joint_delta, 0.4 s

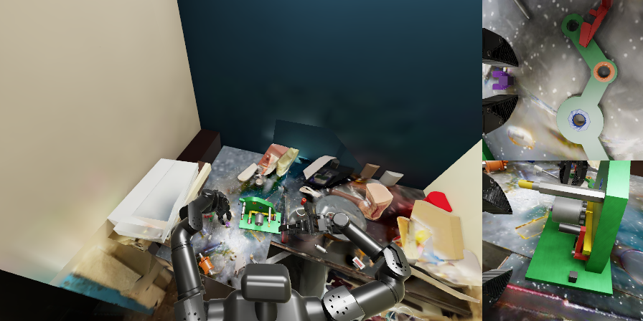R joints -81 -74 86 -101 -146 53 -18, 417 -177 96, 17 68 -71, 6 -72 -69, 69. L joints -109 21 -145 -60 -144 28 59, 528 173 20, -13 -12 -98, 68 -73 0, 35. Camera -75 76 1192, 70 -1 -71, -2 -100 0

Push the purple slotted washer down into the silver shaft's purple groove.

R500500500500500500500501 L505499503507501504505465
